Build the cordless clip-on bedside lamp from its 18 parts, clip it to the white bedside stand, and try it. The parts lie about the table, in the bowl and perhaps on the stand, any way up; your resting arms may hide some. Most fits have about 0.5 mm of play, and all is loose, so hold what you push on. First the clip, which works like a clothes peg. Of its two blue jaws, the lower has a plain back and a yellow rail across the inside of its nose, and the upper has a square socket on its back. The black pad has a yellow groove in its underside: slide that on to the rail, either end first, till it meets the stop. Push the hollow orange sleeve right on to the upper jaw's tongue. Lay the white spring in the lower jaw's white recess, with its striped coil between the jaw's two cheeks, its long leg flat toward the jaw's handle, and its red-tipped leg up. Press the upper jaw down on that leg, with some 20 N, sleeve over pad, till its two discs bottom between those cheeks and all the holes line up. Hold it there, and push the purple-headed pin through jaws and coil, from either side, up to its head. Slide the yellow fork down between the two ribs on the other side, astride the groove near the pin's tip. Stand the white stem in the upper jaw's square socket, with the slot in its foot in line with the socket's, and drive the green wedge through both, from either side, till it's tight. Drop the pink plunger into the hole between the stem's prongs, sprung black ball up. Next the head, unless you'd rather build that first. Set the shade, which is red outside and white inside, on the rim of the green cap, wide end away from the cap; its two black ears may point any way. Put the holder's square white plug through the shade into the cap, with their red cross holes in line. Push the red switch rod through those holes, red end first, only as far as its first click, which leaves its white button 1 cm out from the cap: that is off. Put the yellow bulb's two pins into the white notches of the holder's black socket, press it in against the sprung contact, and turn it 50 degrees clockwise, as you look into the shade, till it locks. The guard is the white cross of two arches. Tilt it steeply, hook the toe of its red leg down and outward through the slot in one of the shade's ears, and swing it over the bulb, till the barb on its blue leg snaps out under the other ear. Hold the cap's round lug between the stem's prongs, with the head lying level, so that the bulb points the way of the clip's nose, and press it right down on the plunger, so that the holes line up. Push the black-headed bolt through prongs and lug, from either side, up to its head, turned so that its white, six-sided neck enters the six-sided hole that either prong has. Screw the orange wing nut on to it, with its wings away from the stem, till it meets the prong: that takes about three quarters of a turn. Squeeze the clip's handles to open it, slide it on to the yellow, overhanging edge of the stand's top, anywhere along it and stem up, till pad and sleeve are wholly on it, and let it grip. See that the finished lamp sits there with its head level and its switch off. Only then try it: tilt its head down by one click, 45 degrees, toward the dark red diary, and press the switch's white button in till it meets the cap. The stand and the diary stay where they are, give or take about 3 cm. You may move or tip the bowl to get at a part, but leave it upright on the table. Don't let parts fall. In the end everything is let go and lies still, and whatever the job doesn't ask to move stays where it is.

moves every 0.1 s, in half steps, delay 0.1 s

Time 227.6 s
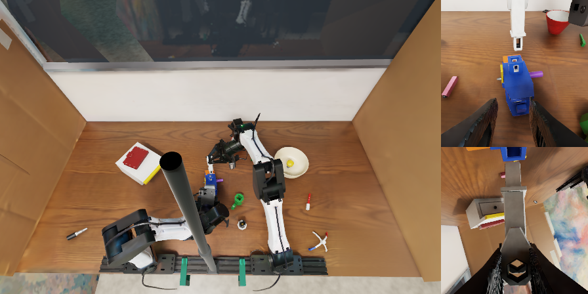C556 R482713374415547477513476404026 L483730344501547588600500498031

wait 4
R497504495
R493508492503498500490
R490508487
R489498488
R488494486503496500490
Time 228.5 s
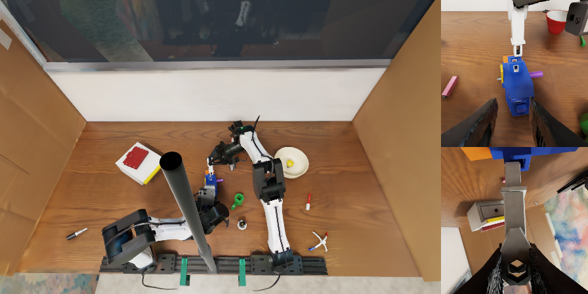C556 R482718373415547477512475404026 L483730344502547588600500498031

R488490486506496499490
R488494486507496498490
R488494486507496498490
R490494487505496497490
R489494488503496497490
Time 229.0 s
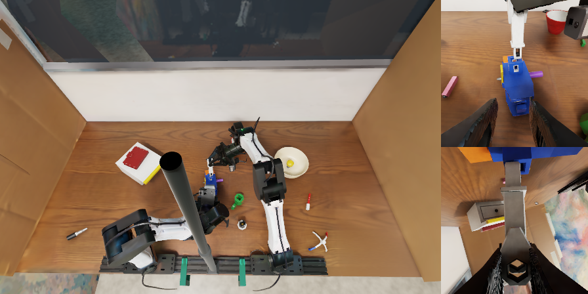C556 R482718373414547478512477403026 L483730344502547588600500498031

R489494488503496497490
R489494488503496497490
R489494488503496497490
R490494490503496497490
R495494493
R501494498
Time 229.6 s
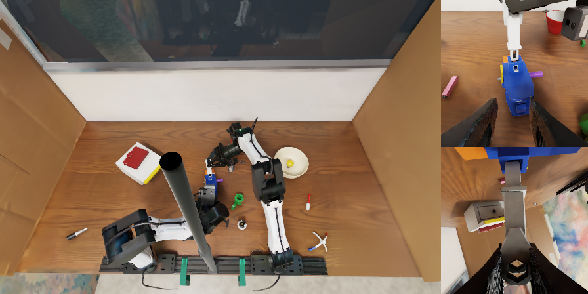C556 R480718372415548477514478404026 L483730344502547588600500498031

R503494503
R502494501
R502494501
R502494501
R502494501
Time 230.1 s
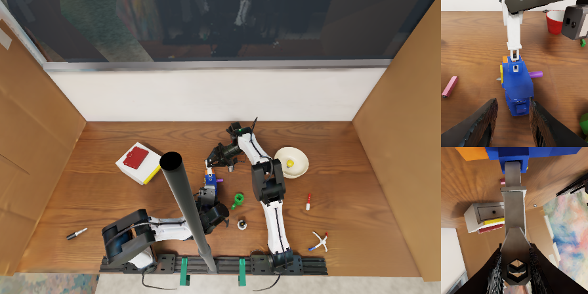C556 R481718372416549477514478403026 L483730344502547588600500498031

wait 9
R500504500
R500508497
R501512496
R502518494
R503524493
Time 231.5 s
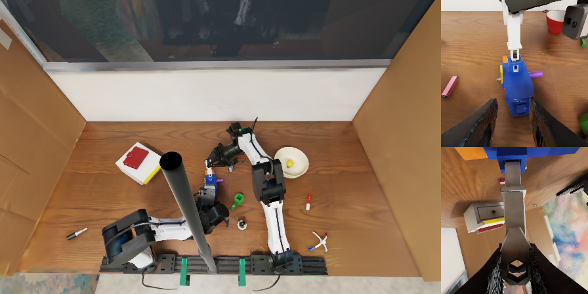C556 R481718371416549477514479403026 L483730344502547588600500498031

R502522494
R501516493
R501512496
R501510496
R501510496
